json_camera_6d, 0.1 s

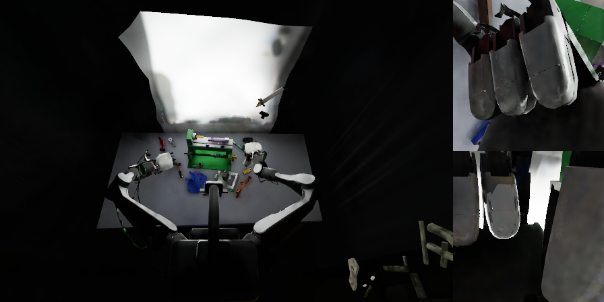R 112 45 1409, -66 28 70, -10 89 -45, 30, tips 39 103 69, 43 46 74, 26 76 4, 40 74 -8, 53 73 -26. L -375 80 1431, -1 50 86, 88 -40 24, 29, tips 36 -101 71, 36 -46 73, 20 -73 12, 33 -72 -2, 47 -71 -16. Camera 1301, 2 -51 -86
{"right": {"position": [0.112, 0.045, 1.409], "rotation": [0.748, 0.364, 0.555, -0.100, 0.888, -0.449], "gripper": 0.030, "thumb": [0.039, 0.103, 0.069], "index": [0.043, 0.046, 0.074], "middle": [0.026, 0.076, 0.004], "ring": [0.040, 0.074, -0.008], "little": [0.053, 0.073, -0.026]}, "left": {"position": [-0.375, 0.080, 1.431], "rotation": [-0.468, -0.766, 0.440, 0.883, -0.401, 0.242], "gripper": 0.029, "thumb": [0.036, -0.101, 0.071], "index": [0.036, -0.046, 0.073], "middle": [0.020, -0.073, 0.012], "ring": [0.033, -0.072, -0.002], "little": [0.047, -0.071, -0.016]}}

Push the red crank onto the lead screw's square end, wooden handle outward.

{"right": {"position": [0.112, 0.045, 1.409], "rotation": [0.748, 0.365, 0.555, -0.100, 0.888, -0.448], "gripper": 0.035, "thumb": [0.039, 0.103, 0.069], "index": [0.043, 0.047, 0.074], "middle": [0.026, 0.076, 0.004], "ring": [0.040, 0.074, -0.008], "little": [0.053, 0.073, -0.026]}, "left": {"position": [-0.375, 0.084, 1.437], "rotation": [-0.469, -0.766, 0.440, 0.883, -0.404, 0.238], "gripper": 0.036, "thumb": [0.036, -0.101, 0.071], "index": [0.036, -0.046, 0.072], "middle": [0.020, -0.073, 0.012], "ring": [0.033, -0.072, -0.002], "little": [0.047, -0.071, -0.016]}}
